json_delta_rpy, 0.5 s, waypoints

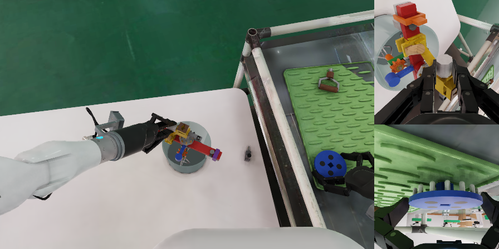R 480 -395 207, 58 41 -71, -58 82 -1, 96. L 583 49 216, 51 -52 -69, 65 -30 70, 22. Camera 235 -3 1037, 40 1 -92, 2 -100 0

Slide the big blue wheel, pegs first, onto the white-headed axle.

{"right": {"position": {"x": 1.1, "y": 0.3, "z": -0.2}, "rotation": {"roll": 0.4, "pitch": -0.2, "yaw": -0.1}, "grip": 0.48}, "left": {"position": {"x": 0.1, "y": 0.4, "z": 0.1}, "rotation": {"roll": -0.1, "pitch": 0.0, "yaw": -0.2}, "grip": 0.00}}
